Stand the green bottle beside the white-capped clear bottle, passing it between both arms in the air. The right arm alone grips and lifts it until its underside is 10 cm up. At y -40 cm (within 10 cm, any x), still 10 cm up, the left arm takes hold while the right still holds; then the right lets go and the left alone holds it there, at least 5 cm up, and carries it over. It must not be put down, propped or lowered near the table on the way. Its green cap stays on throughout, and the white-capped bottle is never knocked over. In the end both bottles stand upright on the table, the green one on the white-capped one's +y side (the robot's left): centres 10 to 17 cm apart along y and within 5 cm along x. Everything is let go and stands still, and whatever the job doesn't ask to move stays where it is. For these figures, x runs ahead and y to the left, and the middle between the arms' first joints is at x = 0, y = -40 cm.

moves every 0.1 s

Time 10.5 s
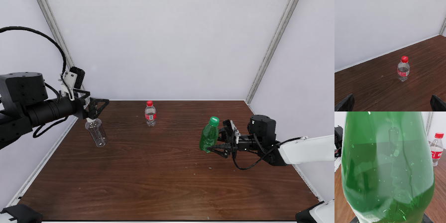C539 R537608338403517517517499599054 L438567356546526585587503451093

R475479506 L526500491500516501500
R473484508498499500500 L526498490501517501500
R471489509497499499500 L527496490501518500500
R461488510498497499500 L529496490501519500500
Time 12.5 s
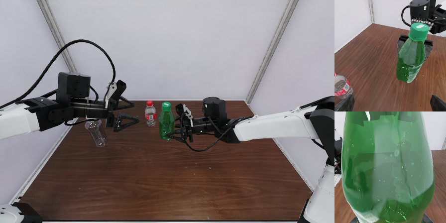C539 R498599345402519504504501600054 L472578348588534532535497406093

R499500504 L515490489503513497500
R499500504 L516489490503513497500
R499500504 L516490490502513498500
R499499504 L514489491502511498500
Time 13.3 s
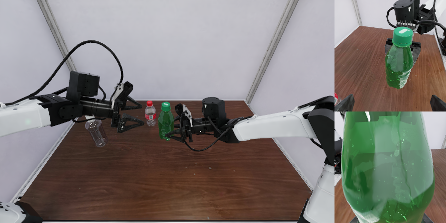C539 R498600346402519504505502600054 L478579346592533520522497402093

R500498501 L506491492501507498500
R500498501 L505490493501506498500
R500498501 L505490494501505498500
R500498501 L504490494501505498500
R500498501 L504490495501505498500
R500498501 L504490494501505498500
R500498501 L504490495501505498500
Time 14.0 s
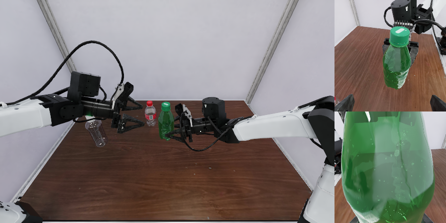C539 R498600346402519505505502600054 L479579345593533518520497402093

R500498501 L504490495501505498500
L504490495501505498500
L504491495501504498500
L504490495501504498500
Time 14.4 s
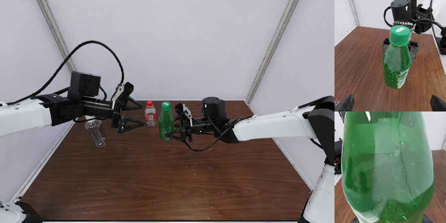C539 R498599346402518505505501600054 L479579345593533518520497402093

L504490495501504498500
L504491495501504498500
L510494495501504498500
L516497496501504498500
L529503498501504498500
L537507502502503498500
L530503505502501498500
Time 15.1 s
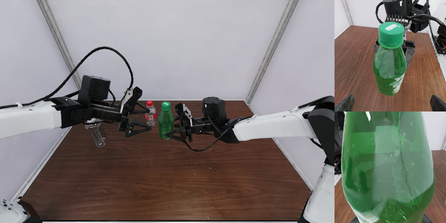C539 R498599346402518505505501600054 L485582343593534513516496401093

L528499508503499497500
L525493510504498496500
L527491509504499496500
L524492507504500496500
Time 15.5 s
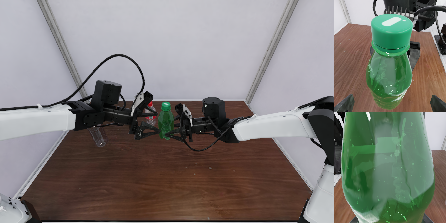C539 R498599346402518505505501600054 L493587344593535513515496401093

L521491507504500496500
L517489507504499496500
L516488507504499496500
L515488506503500496500
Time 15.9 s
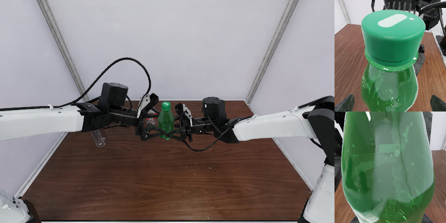C539 R498599346402518505505501600054 L497589345593535514516496401093

L512487505503500496500
L512488505503500497500
L513488504503500497500
L514489504503500497500
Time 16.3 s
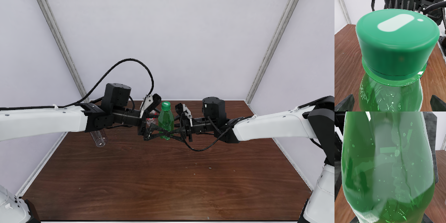C539 R498599346402518505505501600054 L499590346593535514516496401093

L512489504503500496495
L508488504503500496495
L506486503503500496491
L505486503503500497491
